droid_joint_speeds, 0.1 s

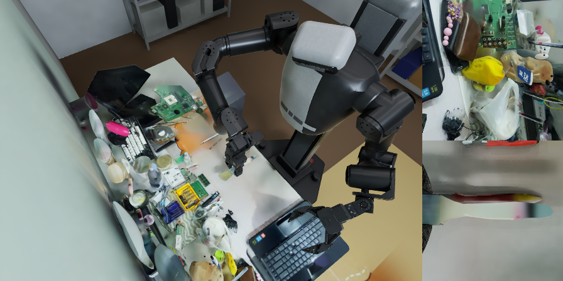R joints -89 -25 113 -103 16 -9 67, 358 -25 67, 1 0 -100, -2 100 0, 33. L joints 19 10 29 -153 -13 73 -55, 380 337 194, 78 -22 -58, -27 -96 0, 92. Camera 701 301 1085, -30 -43 -85, -82 57 0

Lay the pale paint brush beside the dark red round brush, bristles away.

[0.15, 0.38, -0.01, 0.30, 0.00, 0.04, -0.02, 1.00, 0.00, 0.00, 0.00, 0.00, 0.00, 0.00, 0.00, 0.00]
